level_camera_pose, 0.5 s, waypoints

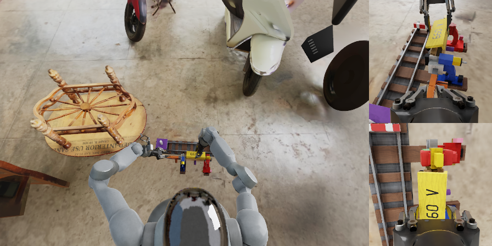R 74 1395 467, -26 96 -13, -6 -16 -99, 55. L -130 1390 462, 69 71 12, 17 0 -99, 18. Camera 1541, -1 88 47, 100 1 0
R519849367474596487494484401055 L467847365569571512517500401018

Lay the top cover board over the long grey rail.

R518852367473595487494484401015 L467847365569571512517500401017
